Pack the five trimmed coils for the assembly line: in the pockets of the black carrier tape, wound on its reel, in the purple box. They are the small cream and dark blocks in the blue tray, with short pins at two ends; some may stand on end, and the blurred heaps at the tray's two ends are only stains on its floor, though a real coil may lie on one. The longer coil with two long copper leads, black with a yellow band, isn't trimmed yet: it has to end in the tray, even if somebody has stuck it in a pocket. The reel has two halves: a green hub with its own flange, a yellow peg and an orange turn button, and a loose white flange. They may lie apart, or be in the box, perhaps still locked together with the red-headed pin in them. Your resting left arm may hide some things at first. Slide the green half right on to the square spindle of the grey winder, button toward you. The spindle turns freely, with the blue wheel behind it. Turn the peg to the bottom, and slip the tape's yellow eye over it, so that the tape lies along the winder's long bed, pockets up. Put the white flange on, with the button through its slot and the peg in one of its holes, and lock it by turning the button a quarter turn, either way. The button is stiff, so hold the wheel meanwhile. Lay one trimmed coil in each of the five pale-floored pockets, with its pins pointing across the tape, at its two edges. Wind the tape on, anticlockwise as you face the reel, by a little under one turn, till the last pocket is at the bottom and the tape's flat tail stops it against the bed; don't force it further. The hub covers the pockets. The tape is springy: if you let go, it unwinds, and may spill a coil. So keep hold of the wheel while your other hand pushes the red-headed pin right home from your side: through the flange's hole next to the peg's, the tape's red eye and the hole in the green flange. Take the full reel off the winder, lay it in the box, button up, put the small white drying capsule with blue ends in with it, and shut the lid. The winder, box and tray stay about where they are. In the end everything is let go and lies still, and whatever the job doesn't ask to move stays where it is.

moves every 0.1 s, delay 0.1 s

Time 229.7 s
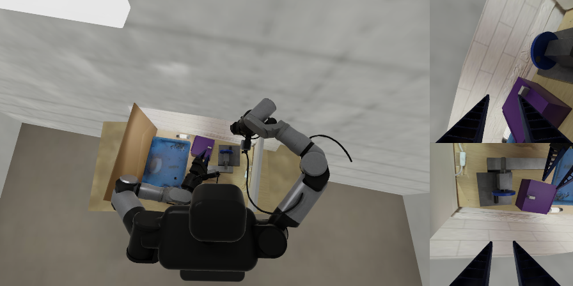C573 R526771342483599500402483504032e580692288 L489799328543528586532585457044e401756273

done
